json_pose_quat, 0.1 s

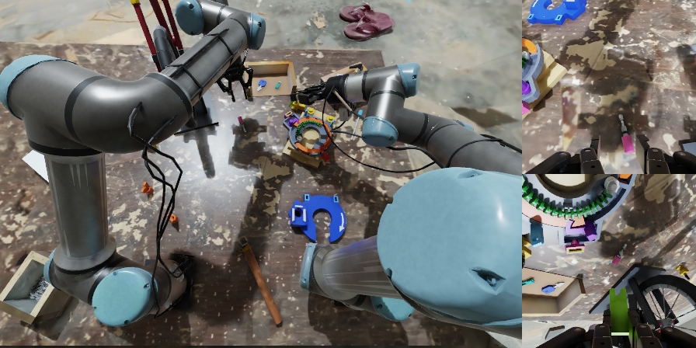R 565 -120 223, 35 73 -59, -72 61 32, 20. L 636 70 131, -46 -20 -86, -16 98 -14, 42. Camera 82 12 780, 36 -3 -93, -1 -100 2
{"right": {"position": [0.565, -0.120, 0.223], "rotation": [0.328, -0.308, 0.836, 0.315], "gripper": 0.020}, "left": {"position": [0.636, 0.070, 0.131], "rotation": [0.244, 0.063, -0.963, 0.090], "gripper": 0.042}}

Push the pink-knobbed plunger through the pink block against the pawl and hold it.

{"right": {"gripper": 0.000}, "left": {"position": [0.638, 0.082, 0.089], "rotation": [0.207, 0.169, -0.963, 0.042], "gripper": 0.043}}
